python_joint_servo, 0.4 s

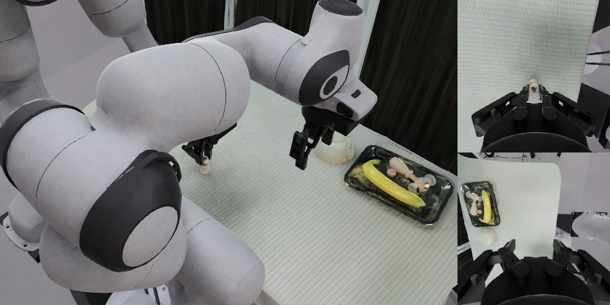R joints 0 -40 -1 -154 -1 114 45, 334 -257 313, 0 -1 -100, -100 -1 0, 85. L joints -17 3 -11 -159 2 162 15, 335 66 67, 0 0 -100, -100 0 0, 22. Camera -274 -567 1021, 51 45 -73, 67 -74 0
right.servo_j([-0.004, -0.693, -0.010, -2.680, -0.020, 1.984, 0.778])
right.gripper.move(0.085)
left.servo_j([-0.293, 0.052, -0.198, -2.781, 0.030, 2.832, 0.269])
left.gripper.move(0.022)

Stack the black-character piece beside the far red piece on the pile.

left.servo_j([-0.294, 0.096, -0.188, -2.771, 0.065, 2.865, 0.244])
left.gripper.move(0.000)
